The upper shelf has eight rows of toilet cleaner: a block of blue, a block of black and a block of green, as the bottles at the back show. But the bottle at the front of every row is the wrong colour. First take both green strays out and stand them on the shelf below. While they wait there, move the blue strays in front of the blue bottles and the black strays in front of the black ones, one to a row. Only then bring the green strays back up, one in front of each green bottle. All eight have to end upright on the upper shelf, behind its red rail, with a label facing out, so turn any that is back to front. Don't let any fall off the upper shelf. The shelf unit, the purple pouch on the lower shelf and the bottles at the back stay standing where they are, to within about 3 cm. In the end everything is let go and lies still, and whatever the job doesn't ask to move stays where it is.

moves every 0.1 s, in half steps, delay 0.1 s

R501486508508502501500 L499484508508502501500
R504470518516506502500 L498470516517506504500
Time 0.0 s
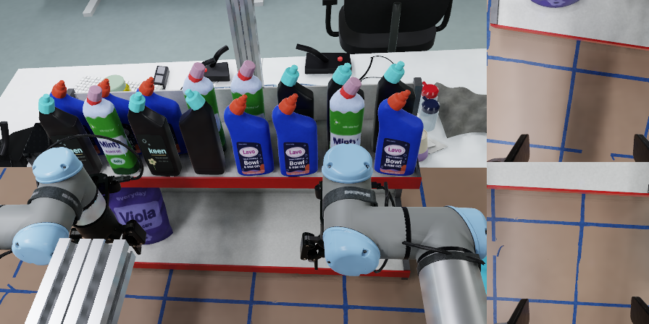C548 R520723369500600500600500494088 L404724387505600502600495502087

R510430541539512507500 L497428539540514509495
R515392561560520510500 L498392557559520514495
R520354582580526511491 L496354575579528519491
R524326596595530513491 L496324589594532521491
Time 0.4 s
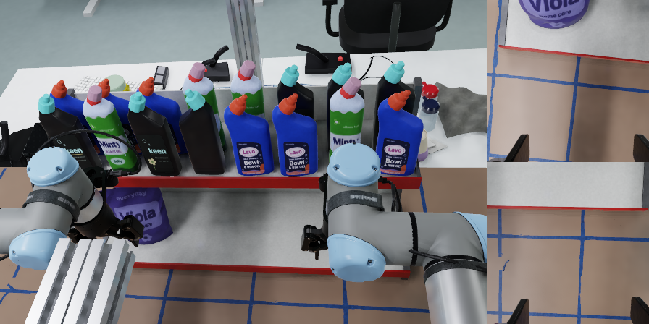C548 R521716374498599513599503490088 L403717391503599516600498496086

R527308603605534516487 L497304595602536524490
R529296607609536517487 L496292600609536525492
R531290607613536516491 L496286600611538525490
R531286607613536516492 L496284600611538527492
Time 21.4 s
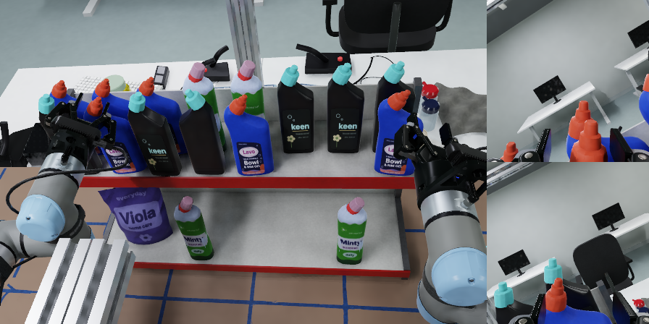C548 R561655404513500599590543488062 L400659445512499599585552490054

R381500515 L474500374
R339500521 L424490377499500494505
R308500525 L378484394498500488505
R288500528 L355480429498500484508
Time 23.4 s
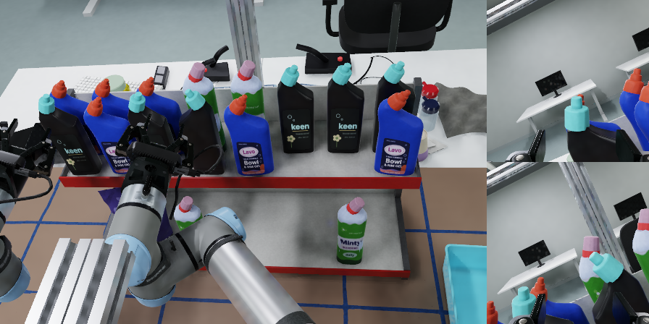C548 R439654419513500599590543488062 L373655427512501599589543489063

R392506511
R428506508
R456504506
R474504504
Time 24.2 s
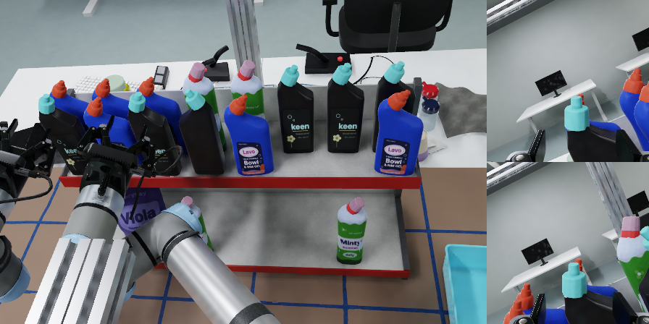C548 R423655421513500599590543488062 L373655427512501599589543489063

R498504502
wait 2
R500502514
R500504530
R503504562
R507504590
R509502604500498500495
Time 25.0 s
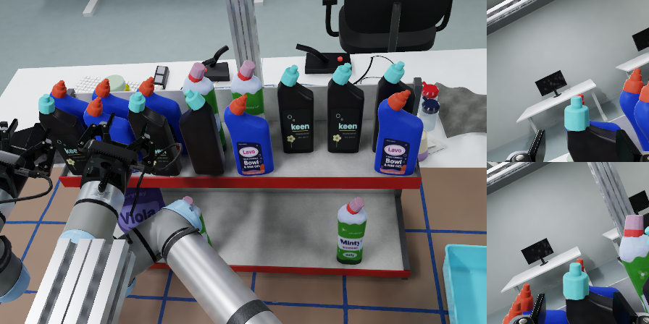C548 R423655424513500599590543488062 L373655427512501599589543489063

R511502609500498500495
R511502593500498500493
R509502578
R507502551500500500460
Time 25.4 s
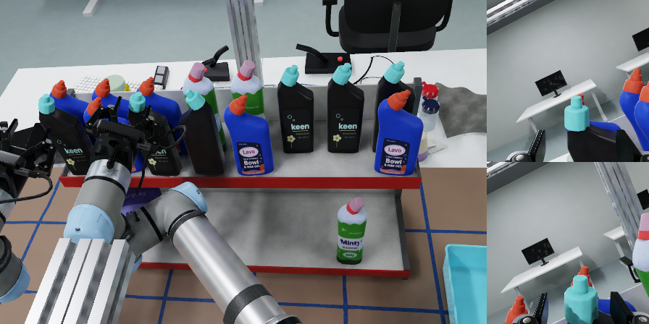C548 R424655436512500599590543489057 L373655427512501599589543489063

R505502534500500500460
R503502518500500500460
R501502510500500500460
R501502506500500500461
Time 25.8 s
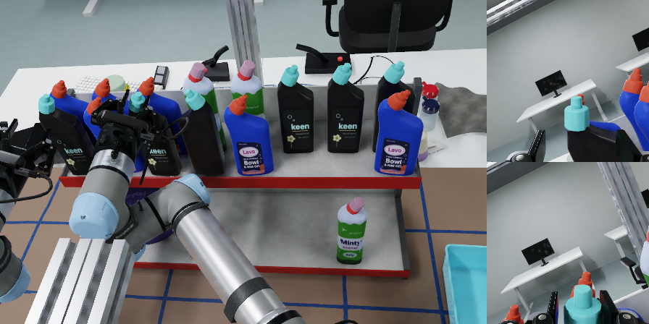C548 R425655441512500599590543489037 L373655427512501599589543489063

R501502504500500500468
R502480502500500500467
R502460502500500500467
R502444502
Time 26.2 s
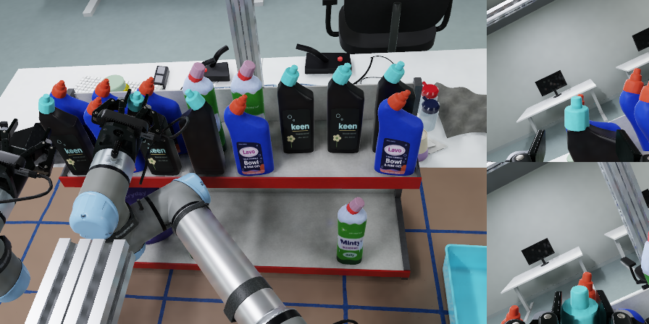C548 R425655442512500599590543489033 L373655427512501599589543489063

R502436500
R502450500
R502466500
R502480500
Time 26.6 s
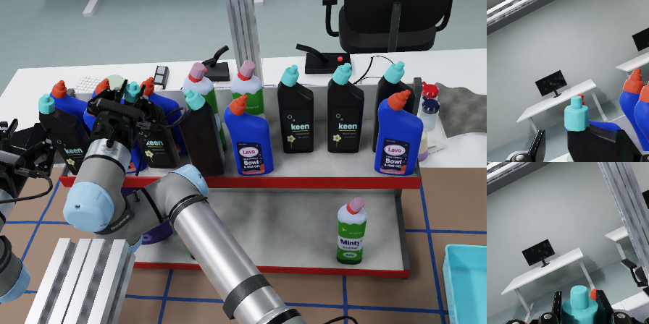C548 R425648442512500599590543489033 L373655427512501599589543489063

R500490500
R500494500
hold
hold
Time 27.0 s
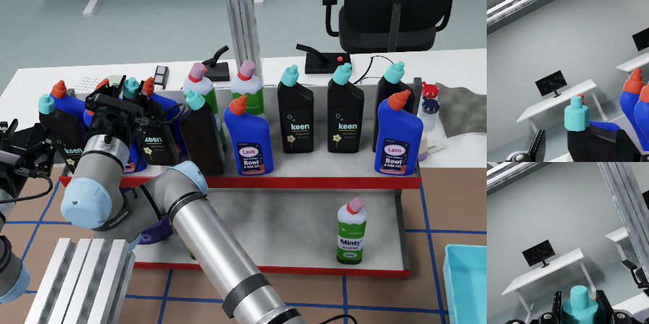C548 R425646442512500599590543489033 L373655427512501599589543489063

hold
R500504500
R500504500
R500504500
R500504500
R500504500
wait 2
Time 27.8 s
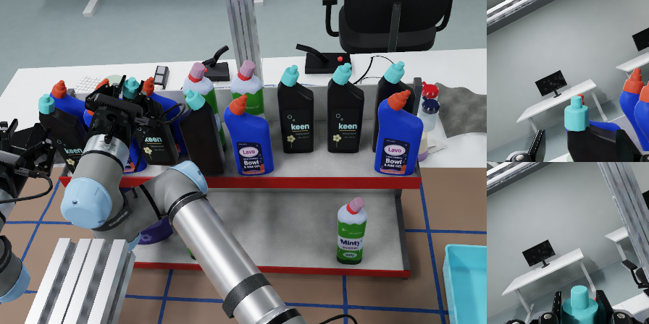C548 R425646442512500599590543489033 L373655427512501599589543489063

hold
R500498484 L500500516
R497498466 L502500530
R495494418 L505500562
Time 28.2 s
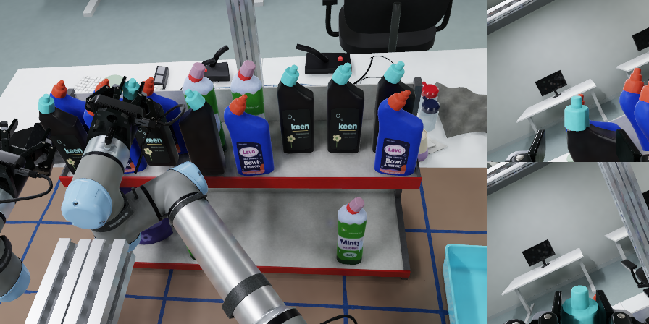C548 R425647441512500599590543489033 L373655427512501599589543489063

R492488374 L506500588
R536490354 L508500602502500500493
R581490345 L511500608502500500493
R638492376 L511500591502500500491
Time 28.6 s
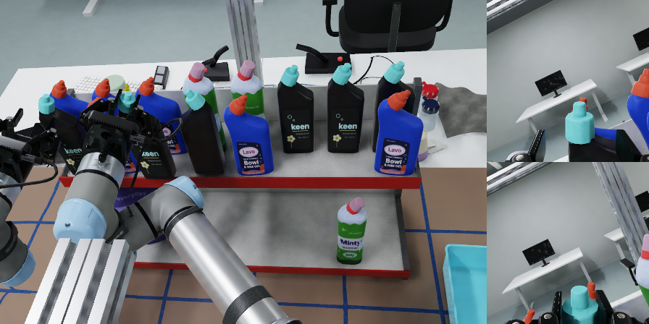C548 R425647430512500599590543489033 L373656436511501599589543489063

R682494404 L511500575
R711496432 L507500551500500500460
R727496450 L504500532500500500460
R735496459 L503500518500500500460
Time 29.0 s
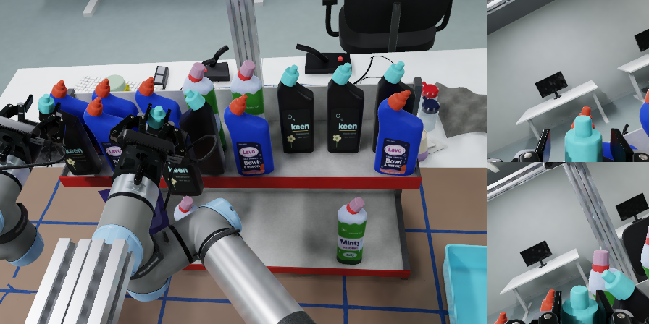C548 R444646417512500599590543489033 L374656446511500599589544490054

R737496463 L501500510500500500460
R737498465 L503500504500500500460
R738498467 L502500502500500500467
R738498467 L502478500500500500466
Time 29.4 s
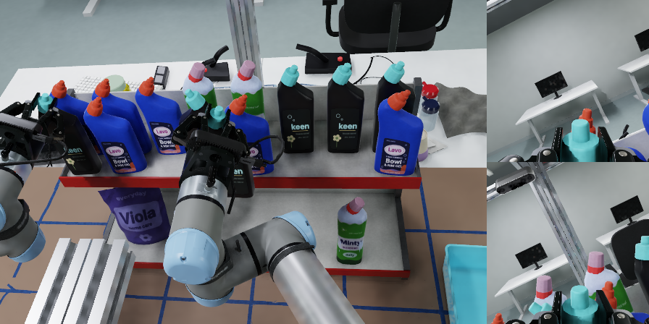C548 R473646413512500599590543489033 L374656448511500599589544490033

R738498467 L502458500500500500466
R736498471 L502442500
R735498477 L502432498
R704496516 L502444498
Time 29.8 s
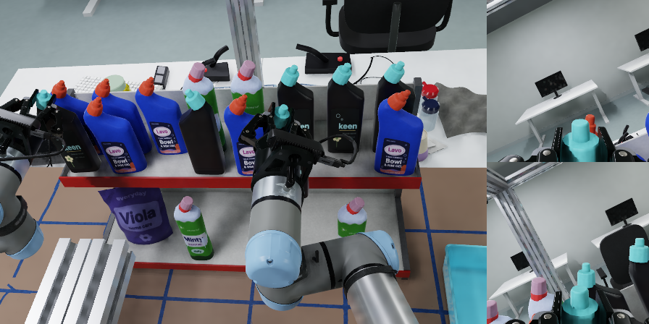C548 R502646410512500599590543489033 L374653448511501599590543490033

R673496554 L502460498
R623496596 L501474496
R584496624 L501484496
R553510622 L501490496
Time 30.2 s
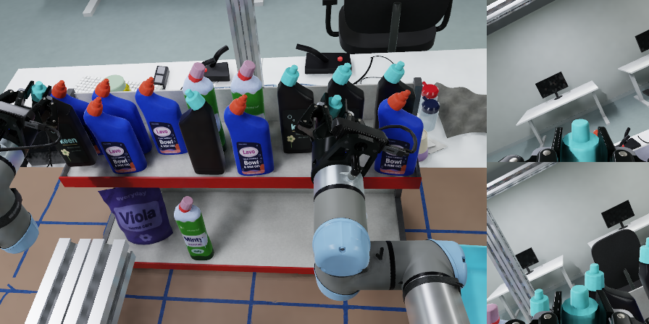C548 R523646415512500599590543489033 L374648448511501599590543490033

R532526611 L502492498
R519540578 L502492498
R511548551 L502494498
R506544527 L502494498
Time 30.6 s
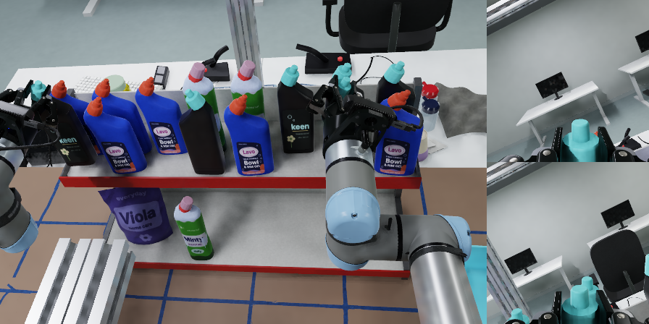C548 R528649428512500599590543489033 L374647448511500599589543490033

R502538514 L502496498
R501528508500500500522 L502496498
R501520504500500500522 L502496498
R500510502500500500522 L502496498
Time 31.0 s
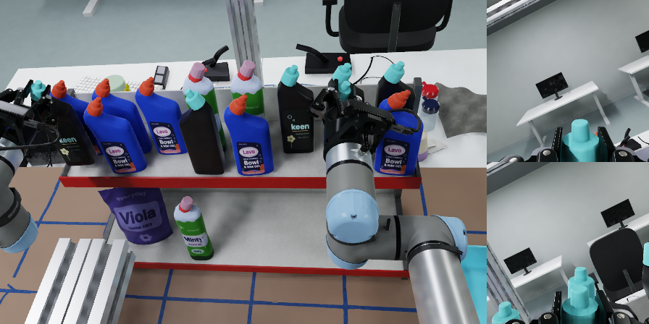C548 R529654430512500599590543489033 L374647448511500599589543490033

R500506502500500500522
R500504502500500500517
R500504502
R500504502
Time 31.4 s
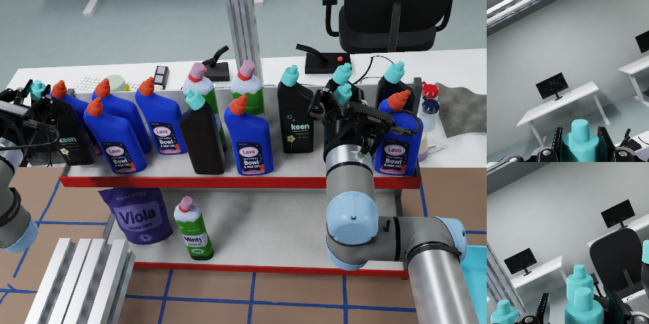C548 R529654430512499599590543489055 L375647447511500599589544490033

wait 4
R498500484 L498500484
R497500466 L496500468
R496500416 L493500422
R496496369 L489502380
R547506360501500506504 L530500356
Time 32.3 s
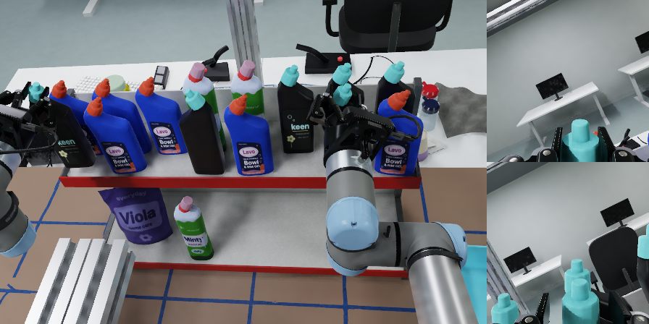C548 R528655427512500599590543489055 L374646443511500599589544490033

R597516367502500512500 L571500347
R627524397502500516507 L628502377
R641526426502500516507 L673504407
R620522451502500514505 L703506435
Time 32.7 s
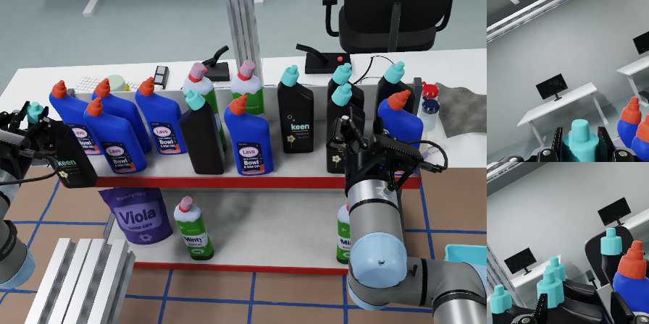C548 R537657412512500599588547489059 L382645427511500599589544490033

R596516466501500510500 L720506453
R564508479501500508500 L729506462
R537504487 L734502467
R519500493 L736502467
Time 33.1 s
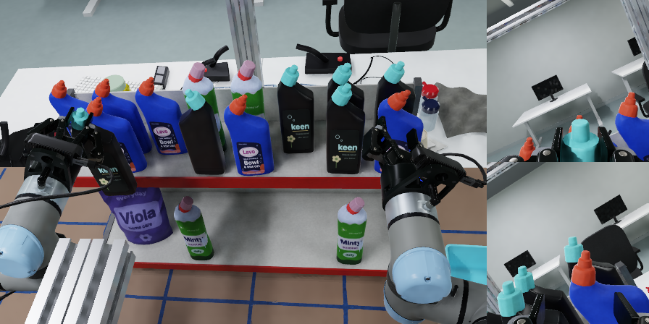C548 R550660407512500599585551489064 L407646420511500599589544490033

R509498495 L738502469
R504496497 L738502469
R502496498 L738504469
R500494498 L738504469
